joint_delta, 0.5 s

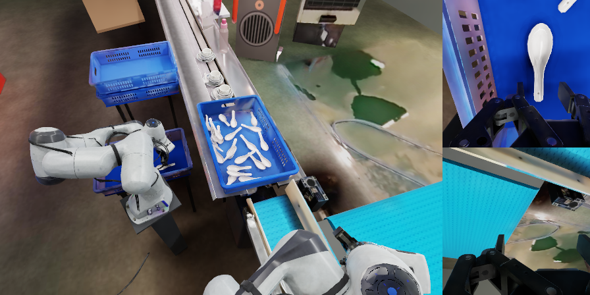R joints -3 -64 -8 -160 -4 127 -8, 354 -362 404, 52 0 -85, 0 100 0, 88. L joints -27 -78 127 -152 118 117 25, 153 562 -131, -2 -2 -100, 46 89 -3, 48. Camera -19 -244 1051, 35 47 -81, 80 -59 0

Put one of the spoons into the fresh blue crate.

L464481532531538525471501
